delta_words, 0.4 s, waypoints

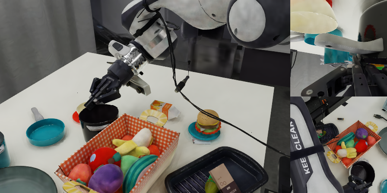R -167 456 708, -65 50 -56, 63 -5 -77, 5. Camera 556, 0 52 86, 100 0 0

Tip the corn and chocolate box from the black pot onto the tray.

R right 3 down 7 away 10 tipaway 2 cw 2 tipleft 2 close 5
